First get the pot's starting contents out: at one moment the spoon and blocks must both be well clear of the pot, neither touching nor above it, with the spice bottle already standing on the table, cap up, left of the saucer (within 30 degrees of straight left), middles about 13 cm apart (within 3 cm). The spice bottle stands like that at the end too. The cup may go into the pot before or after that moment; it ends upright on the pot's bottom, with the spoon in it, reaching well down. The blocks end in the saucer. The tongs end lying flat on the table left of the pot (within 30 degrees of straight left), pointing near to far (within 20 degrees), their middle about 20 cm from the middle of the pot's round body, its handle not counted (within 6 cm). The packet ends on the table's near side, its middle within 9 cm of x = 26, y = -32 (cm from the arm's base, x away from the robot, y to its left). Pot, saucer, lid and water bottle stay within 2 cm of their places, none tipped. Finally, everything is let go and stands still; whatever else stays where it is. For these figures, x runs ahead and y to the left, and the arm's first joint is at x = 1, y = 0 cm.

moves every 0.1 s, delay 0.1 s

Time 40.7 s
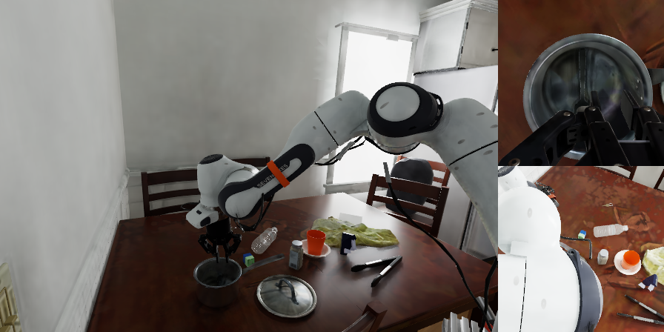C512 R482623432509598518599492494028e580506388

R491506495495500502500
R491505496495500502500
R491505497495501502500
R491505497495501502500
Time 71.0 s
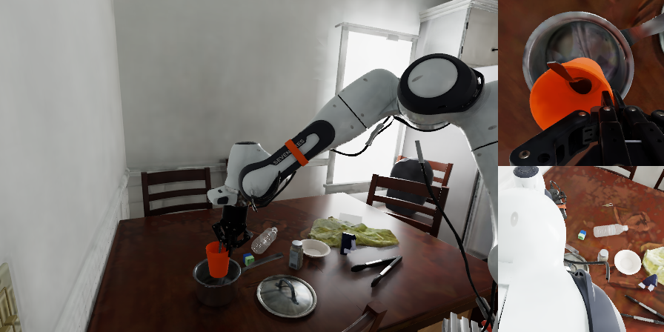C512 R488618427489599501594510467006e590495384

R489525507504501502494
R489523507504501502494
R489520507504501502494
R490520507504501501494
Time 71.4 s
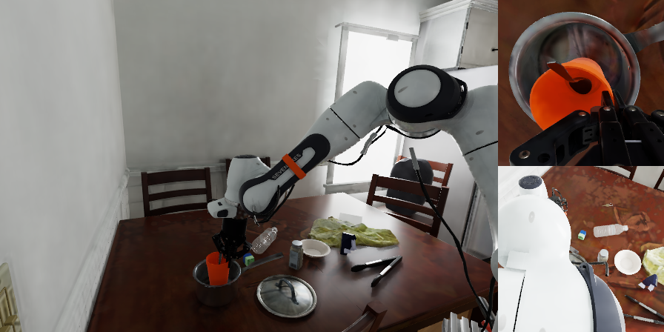C512 R487625427489599501594511467006e588498386

R490515506503501501494
R490513506503501502494
R489511507504501502494
R490511507504501502494
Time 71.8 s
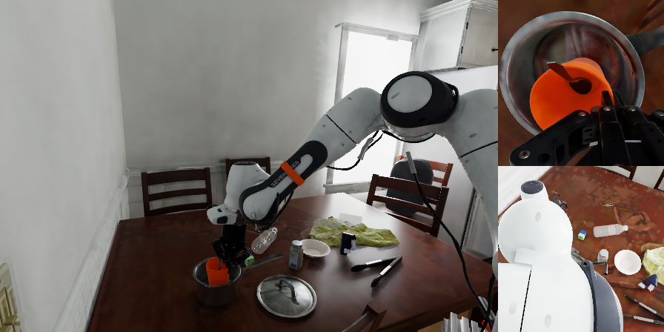C512 R487629427489599501594510467006e587500388

R490511506504501502494
R490508505504501502494
R490508506504501502494
R491509506503501501494
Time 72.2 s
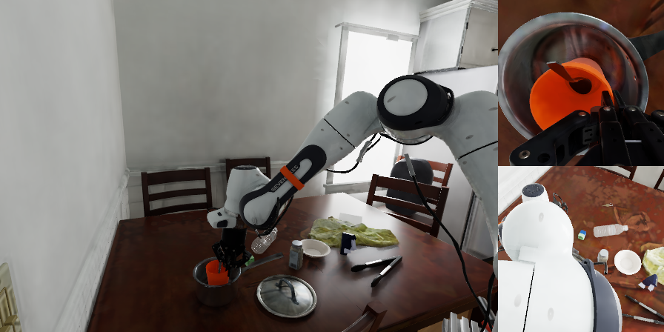C512 R487632427489599501594511467006e586502388

R491508506503501501494
R491506506503501501494
R491504506504501502494
R491503506504501502494
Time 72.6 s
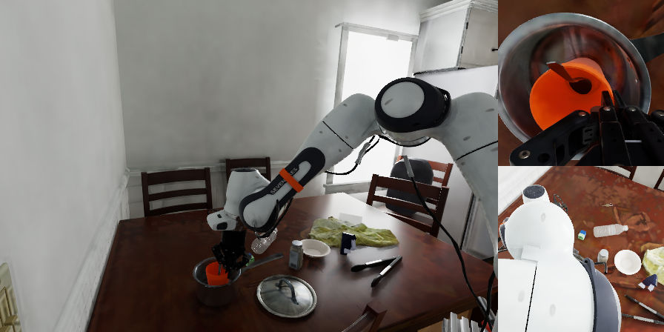C512 R487633428489599501594511467006e585503389

R491503505504501501494
R492503505503501501494
R493502503
R495502502502500501518
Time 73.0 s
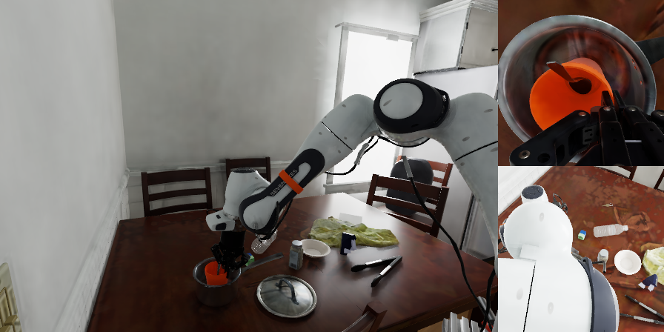C512 R486633428488599503593512467006e585503389

R497502502501500501518
R499501501500500500517
R500500501500500500507
R501498501
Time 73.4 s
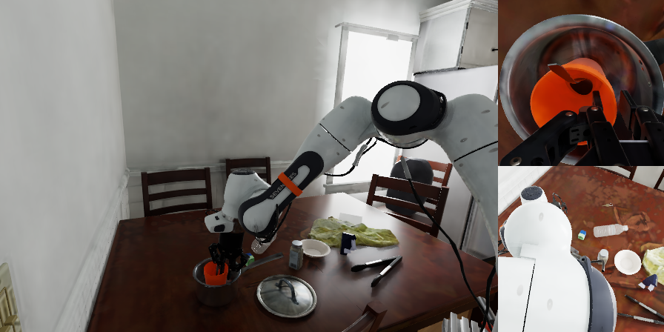C512 R485634429488599504593513466025e584504389

R501498500
R501498499
R501498499
R501498499
R501498499
R501498499
R501498499
R501498499
R501498499
R501498499
R501498499
R501499499
R502499499
R502500499
R502500499
R502500499
R502500499
R502500499
R502500499
R502500499
R502500499
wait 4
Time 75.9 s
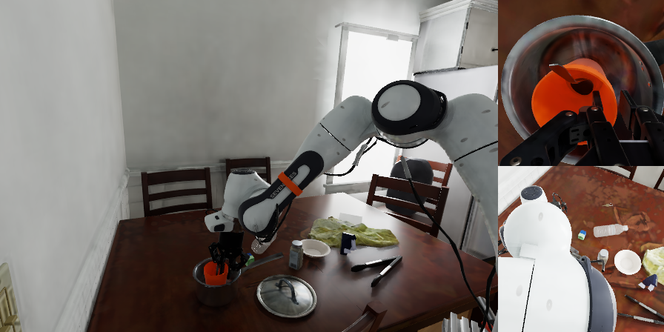C512 R485633429488599504593513467025e584503388

hold
R501495500
R500490500
R500479500
R500470500
R503466503499499500500
R505465507499498499500
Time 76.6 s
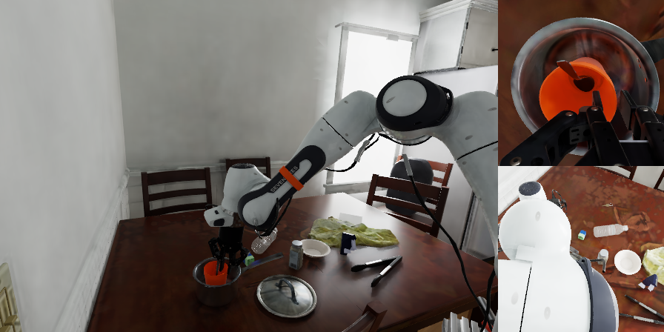C512 R485627430488599505594513467025e586501387

R512475518497494497506
R516484529497490496506
R516491536496488496500
R513498541496485497510
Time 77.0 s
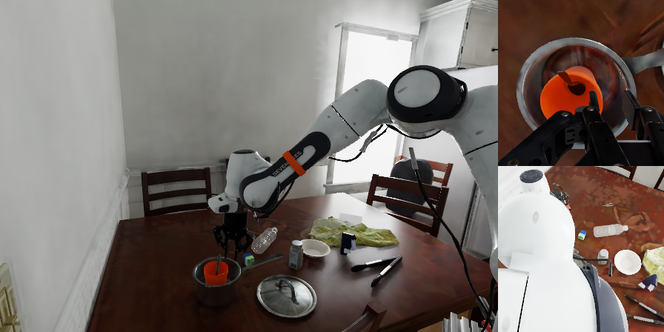C512 R493619438495600505597506477032e590498388

R510503542495482498510
R506509542495479499514
R505514542495477500507
R504518543495475500509
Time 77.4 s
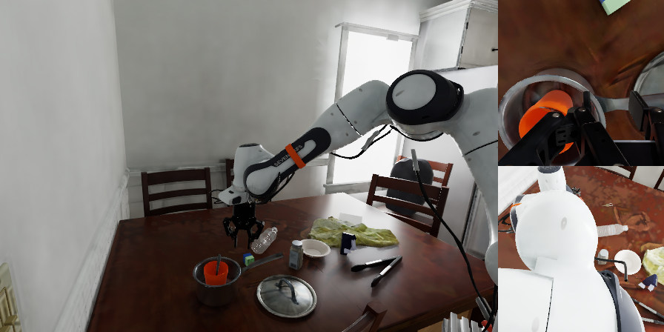C512 R500619450498600503600502498048e593501392

R504520543496474500505
R498518533497481501500
R496519530497482501500
R496518526498483501500
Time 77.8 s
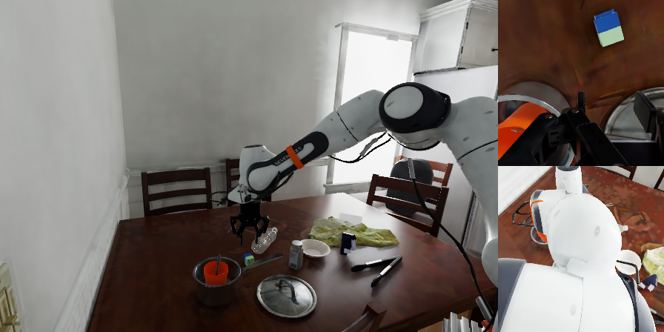C512 R504622460500600501598500519053e594506397

R496518525498483501500
R495516521498487501500
R495516519498489501500
R494515517498490501500
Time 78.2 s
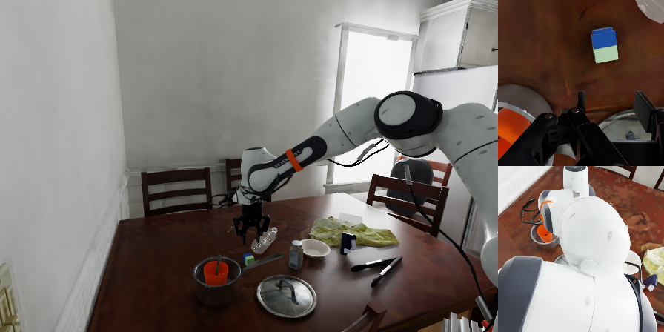C512 R506624464501600501595499531053e594509400

R493514515498491501500
R493514514498492502500
R494514513498493502500
R494514513498493502500
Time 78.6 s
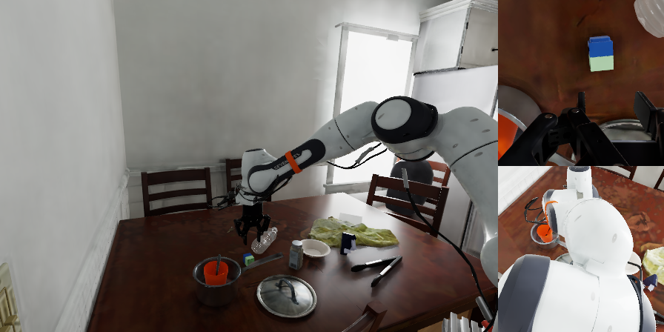C512 R506626467501600501592498538053e594512401

R494513512498494501500
R493511510498496501500
R492511508498497502500
R491510506499498502500
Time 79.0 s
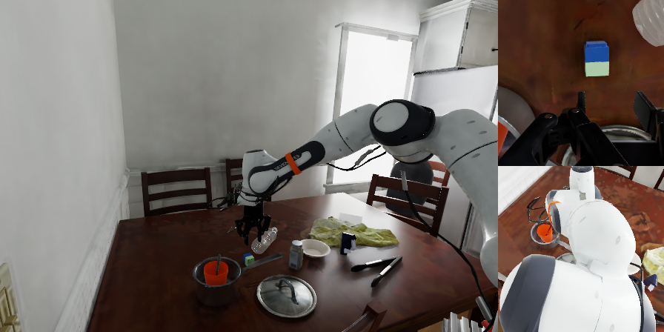C512 R507627469502600501591498542053e594513402

R491509505
R491509505
R491509505
R493509505
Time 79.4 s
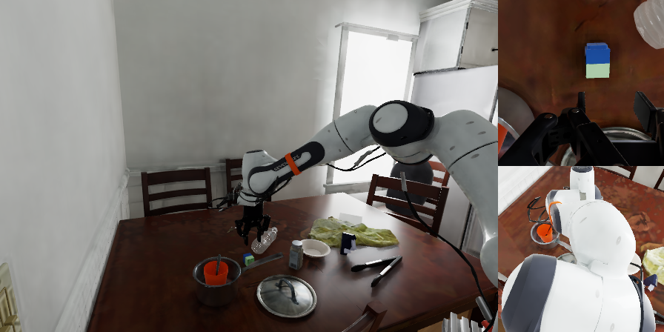C512 R507628470501600501590499543053e594515403

R495507504
R496504502
R497500501
R498498500
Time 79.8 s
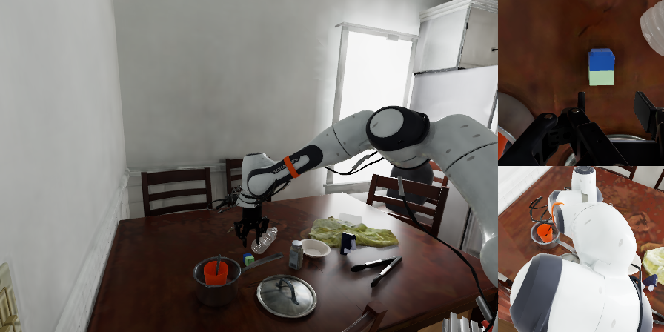C512 R505630471500600499590500543053e593517404

R500497499
R501498499
R502499498
R502499499
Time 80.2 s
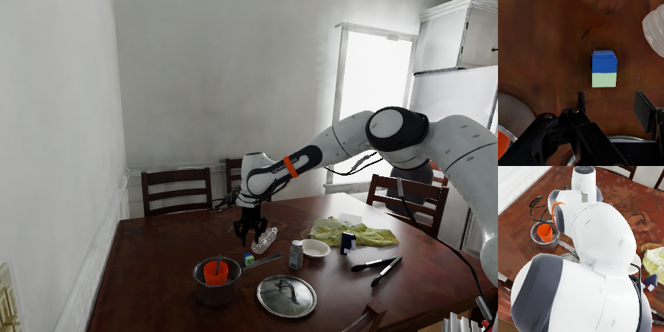C512 R505630471500600500590500544053e593517404

R503499499
R503499499
R503499500
R502499500
R502499500
R502499500
R502498500
R502498500
R502499500
R502499499
hold
R501501498
R501501498
hold
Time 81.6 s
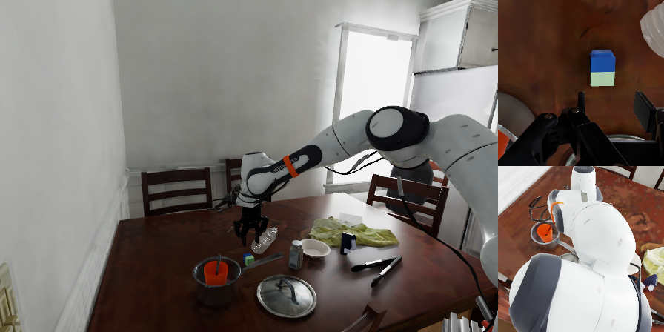C512 R505629471500600500590500544053e593517404

hold
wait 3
R497505503
R495509506500499501500
R493520509
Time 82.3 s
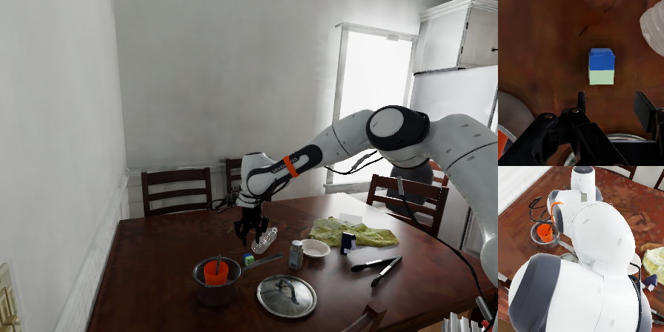C512 R506630471501600500590499544053e593517404

R490531511499498501500
R489538512499497502500
R487542512500497502500
R488540511500498503500
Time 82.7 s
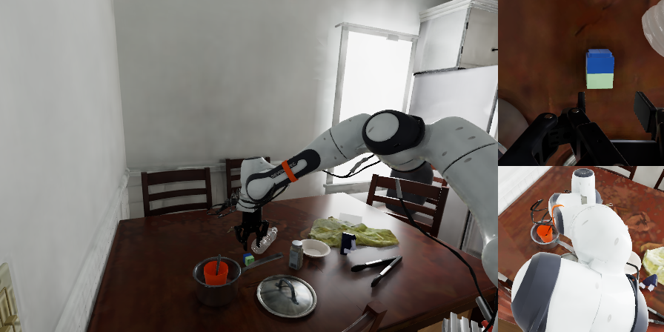C512 R506637471503600499589498545053e591521405

R488537510500498503500e497536513
R489530509501498503500e500532512
R489526509500499504500
R488519507500501505500
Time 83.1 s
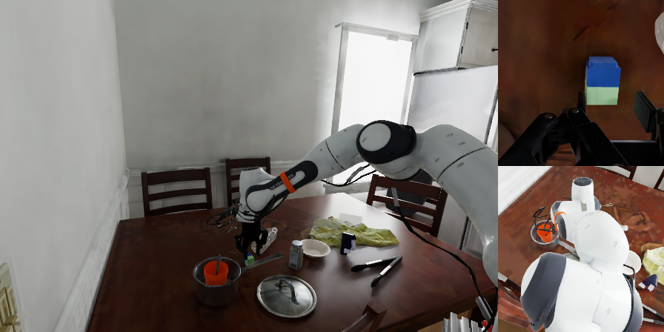C512 R507645471504600500588496548053e590526407

R489514506499502505500
R489509506499502505500
R489507506499502504500
R488506506500502504500
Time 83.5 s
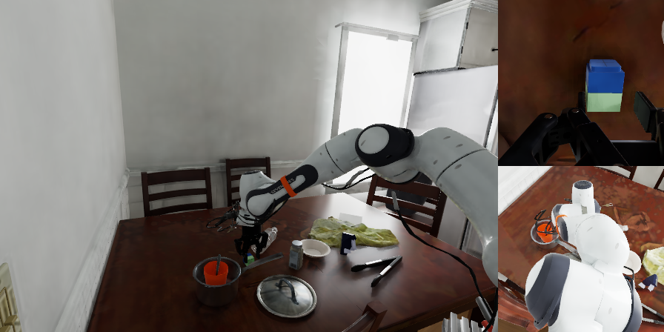C512 R507647471504600500588497547053e590528408

R489506506500501504500
R489506506499501504460
R489506505499502504460
R491506505499502504460
R494506504500501503462
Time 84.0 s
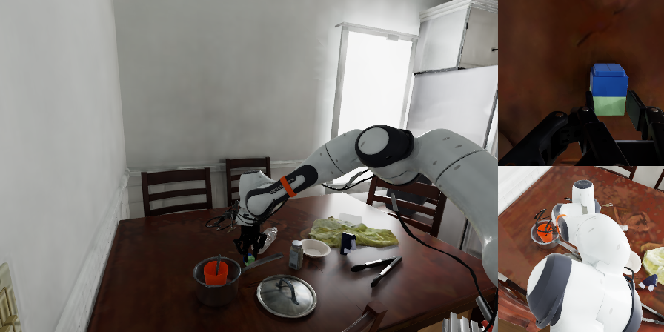C512 R505647472501600500588499547032e591529408

R497505503500500502469
R498505501500500501469e505509505
R499501499500500501469e506505504
R501498496
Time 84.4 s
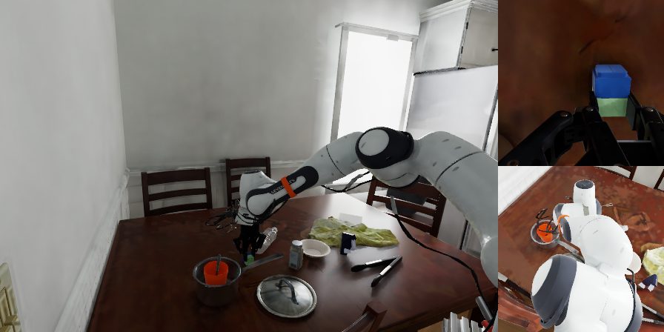C512 R504647473500600500589500546032e592530409

R504489494
R505481492
R506469493
R508460493
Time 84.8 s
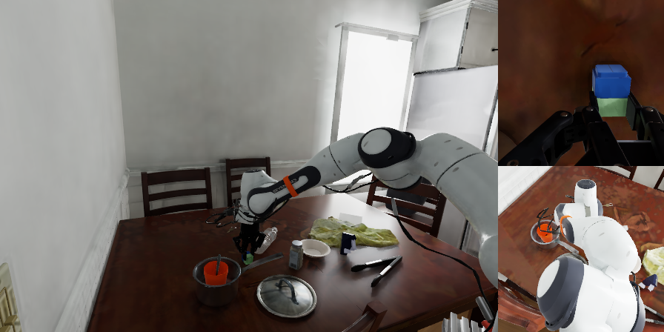C512 R503645474497600500589503546031e593530410

R510462494500499496490
R510467495499499495490
R510477492499499495490
R509485491499499496490
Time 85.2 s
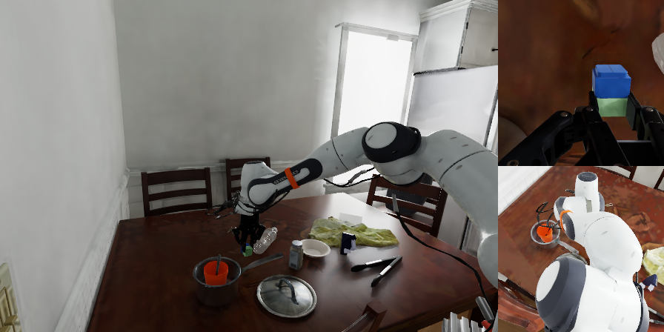C512 R503637475497600501589502546031e594528409

R509489491498499496490
R509491490498499496490
R509491491498499497490
R508490491499499497490
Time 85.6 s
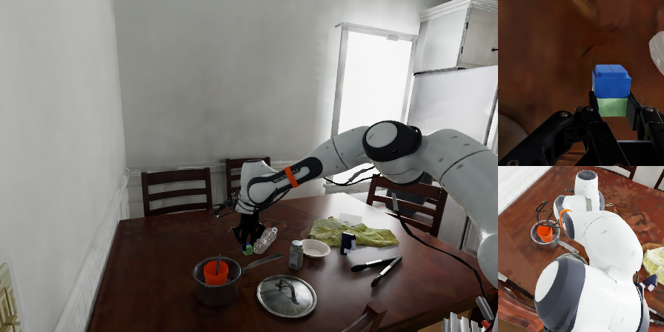C512 R503637475498600501589501546031e594526409

R507490492499499497490
R506492492
R505495494
R503499497
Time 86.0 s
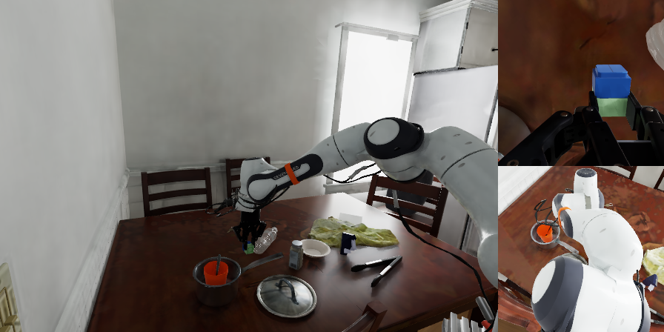C512 R504634473500600499589500546031e595525408

R503502500
R502503502
R500503502
R497501502
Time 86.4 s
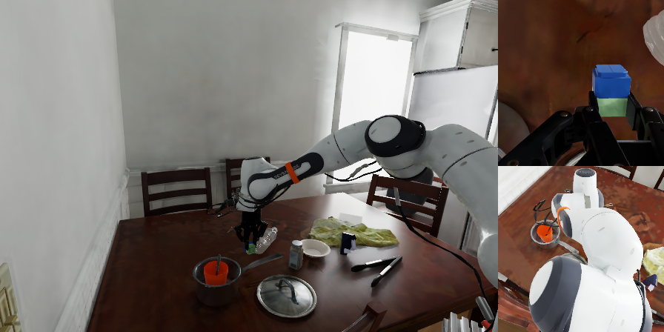C512 R506635473501600499589499546031e595523408

R496500501
R496500501
R496500502
R497500503
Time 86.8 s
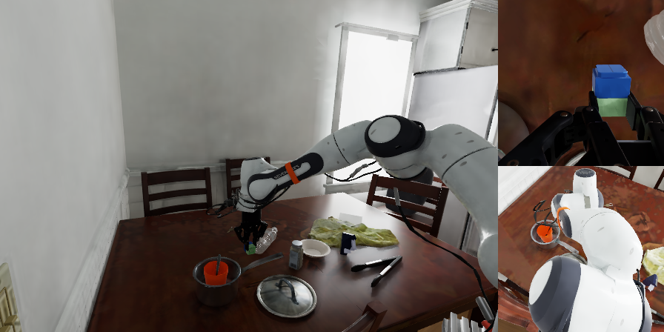C512 R505635472501600499589499547031e595524408

R498500503
R498500503
R498500503
R498500502
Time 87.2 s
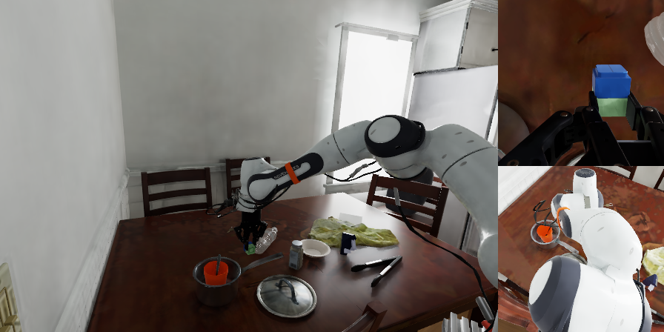C512 R505635473501600500589499546031e595524408

hold
hold
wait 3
R504498501499502501490
R508494502499503501490
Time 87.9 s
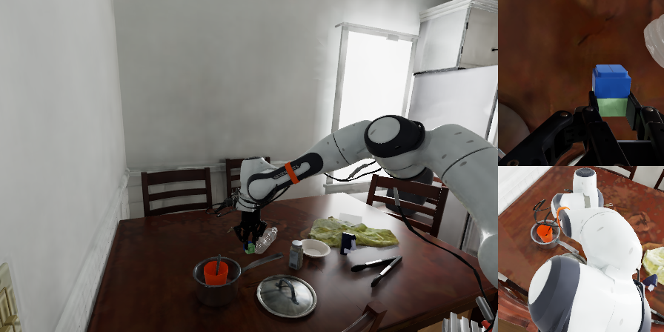C512 R505634473501600500589500546031e595523408

R524480507500508500490
R539466511500512500490
R549462511500515500490
R554463507500516499490
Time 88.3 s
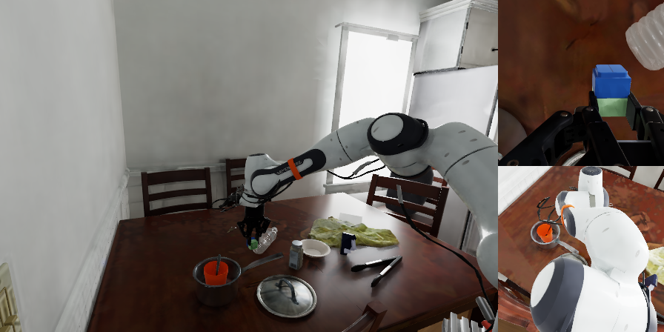C512 R511628479499600500592501539031e599520408

R552469501500516498490
R550478497499516498490
R549484495499516499490
R549488496499516499490
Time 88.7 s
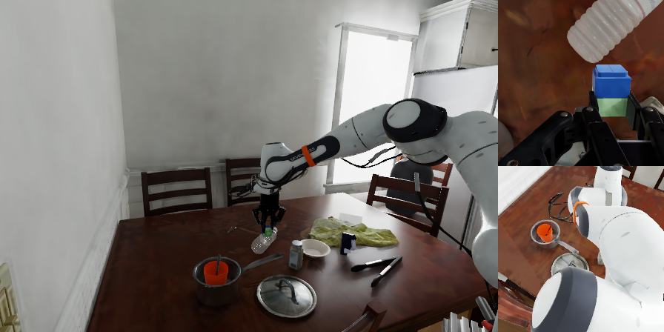C512 R525621484499600500597501525031e607512406

R550492498500517499490
R551495499500517499490
R549497499500517499490
R550502499500517499490
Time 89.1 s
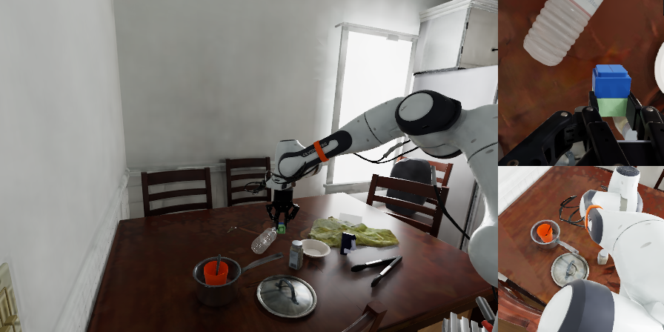C512 R541619488499600499600501507031e614507405

R550505500500517499490
R549508500500517499490
R548513500500516499490
R546516500500516499490
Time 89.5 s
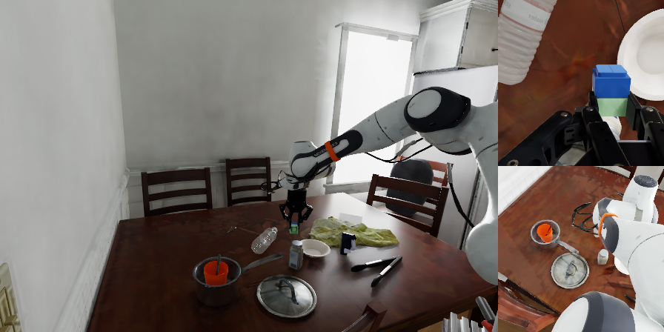C512 R553621491499600499600501494031e619506404

R543519499500515499490
R540523498500515499490
R537527498500514499490
R533530498500513499490
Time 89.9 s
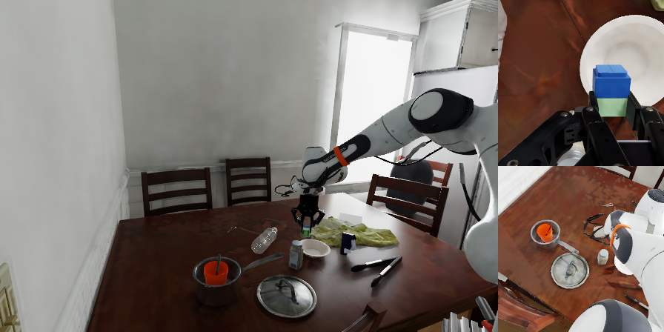C512 R566627494500600500598500480031e623506405

R524533497500511500490
R516534496499509501490
R508527495499506501490
R502525494500504500490
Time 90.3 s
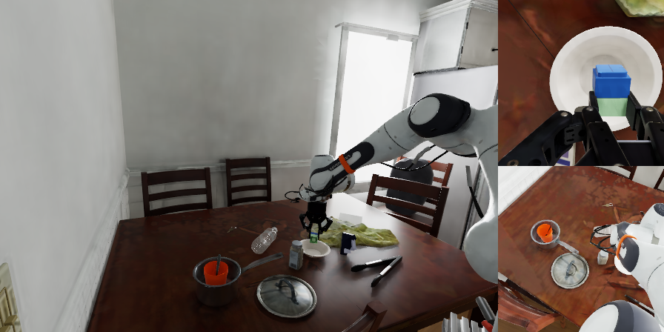C512 R574636495500600499596500472031e624509406

R499522495
R498521495
R499519495
R499518496
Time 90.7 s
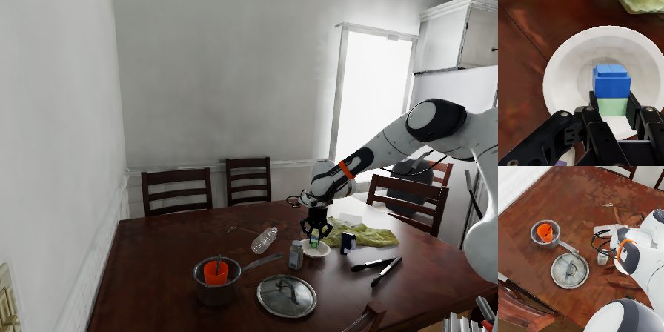C512 R573641494499600499596501471031e625511408

R500516497
R500516498
R500516498
R499513498
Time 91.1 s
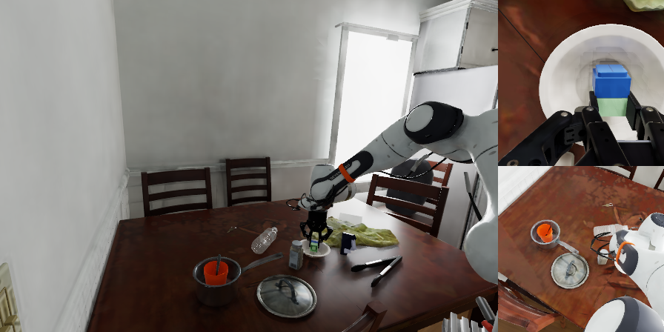C512 R574644494499600499596501470031e624512409

R499512499
R499510499
R499509500
R499507500
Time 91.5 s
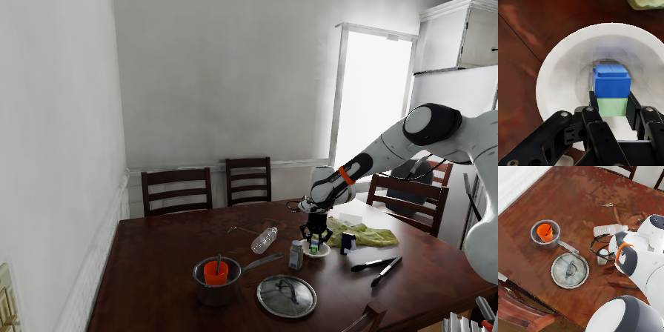C512 R574645494499600499596501471031e624513409

R499507500
R499506500
R499506500501501499514
R498505499500500499510
